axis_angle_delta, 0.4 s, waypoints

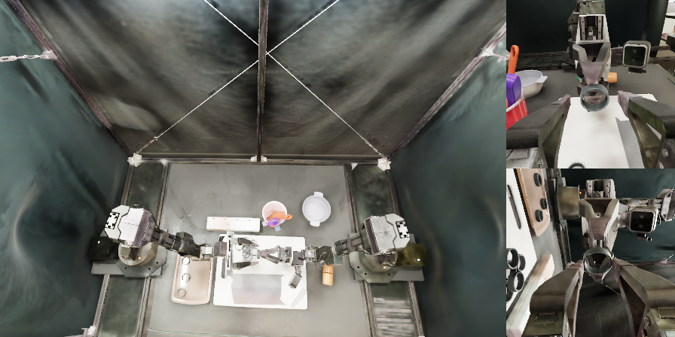R -24 -15 149, -1 100 0, 0 0 100, 31. L -25 5 152, 0 -100 -2, -100 0 0, 51. Camera -219 15 1234, 45 1 -89, 2 -100 0

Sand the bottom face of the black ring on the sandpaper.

right position: -0.1 -0.1 0.0; rotation: -0.90 0.37 0.24 0.7; gripper: 1.4
left position: 0.0 0.0 0.0; rotation: 0.27 -0.91 0.32 0.7; gripper: 1.4
